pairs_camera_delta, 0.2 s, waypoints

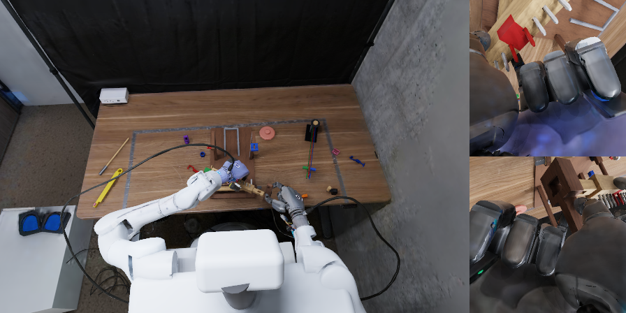R 132 147 1181, -62 4 79, -49 77 -42, 8, tips -55 -157 232, -54 -172 233, -27 -148 136, -6 -149 133, 15 -156 127. L 24 117 1230, -2 48 88, 43 -79 44, 26, tips -53 155 228, -53 190 229, -23 156 128, -4 159 124, 14 165 116. Camera 1304, 0 -48 -87

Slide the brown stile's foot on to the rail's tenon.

R: position x=-7 y=-4 z=-1 rotation rx=+0.1 ry=-0.1 rz=-0.1 grip=-8 thumb thumb_x=+0 thumb_y=+0 thumb_z=+0 index index_x=+0 index_y=+0 index_z=+0 middle middle_x=+0 middle_y=+0 middle_z=+0 | L: position x=+0 y=+0 z=+0 rotation rx=+0.1 ry=+0.0 rz=+0.0 grip=-26 thumb thumb_x=+0 thumb_y=+0 thumb_z=+0
